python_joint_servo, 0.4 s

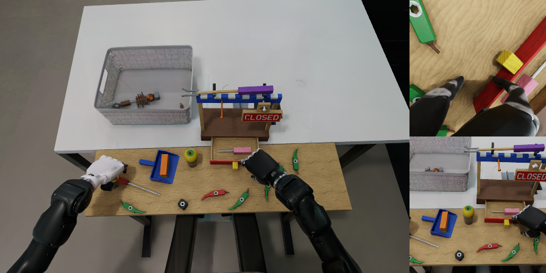R joints -22 -22 19 -12 -66 -11 42, 438 -135 15, 21 17 -96, 78 56 27, 39, tips 2 86 168, 2 142 186, -10 96 122, -27 101 119, -48 106 117. L joints -25 50 -22 -11 40 4 -48, 430 292 35, -1 0 -100, 91 -42 -1, 42, tips -5 96 166, -3 155 173, 7 109 114, 24 112 115, 42 111 114. Camera 146 -12 862, 45 2 -89, -4 -100 -4
right.servo_j([-0.377, -0.378, 0.332, -0.201, -1.144, -0.190, 0.737])
right.gripper.move(0.039)
right.move_thumb(0.002, 0.086, 0.168)
right.move_index(0.002, 0.142, 0.186)
right.move_middle(-0.010, 0.096, 0.122)
right.move_ring(-0.027, 0.101, 0.119)
right.move_little(-0.048, 0.106, 0.117)
left.servo_j([-0.434, 0.879, -0.376, -0.192, 0.695, 0.077, -0.838])
left.gripper.move(0.042)
left.move_thumb(-0.005, 0.096, 0.166)
left.move_index(-0.003, 0.155, 0.173)
left.move_middle(0.007, 0.109, 0.114)
left.move_ring(0.024, 0.112, 0.115)
left.move_little(0.042, 0.111, 0.114)

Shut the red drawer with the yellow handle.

right.servo_j([-0.532, -0.416, 0.417, 0.019, -1.094, -0.169, 0.616])
right.gripper.move(0.045)
left.gripper.move(0.040)
